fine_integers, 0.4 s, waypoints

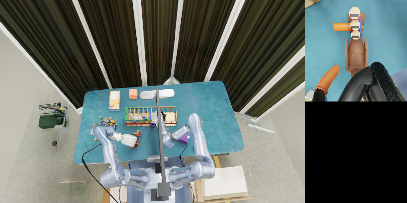R 415 -45 187, -1 -1 -100, 86 51 -1, 50, tips -41 87 122, -59 128 142, -43 77 79, -57 76 66, -73 78 57. L 284 176 101, 8 -5 -100, -47 -88 1, 63, tips 17 84 131, 34 142 143, 30 84 80, 44 81 69, 59 84 56. Camera -103 22 1354, 51 -1 -86, -6 -100 -2
41455,-4456,18651,-15505,-27255,145,4971,-4071,8716,12242,-5906,12817,14189,-4273,7710,7883,-5689,7629,6607,-7273,7819,5670,28353,17606,10107,30124,-7538,1374,6273,1687,8359,13069,3362,14164,14303,2996,8357,7979,4431,8131,6911,5857,8412,5621

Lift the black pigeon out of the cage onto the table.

34546,346,14381,-8317,-30269,346,109,-4075,8709,12250,-5906,12816,14189,-4272,7711,7882,-5689,7630,6607,-7264,7821,5659,28363,17595,10129,30117,-7561,1396,6804,1680,8389,13045,3369,14102,14304,2996,8357,7978,4431,8131,6911,5854,8414,5615
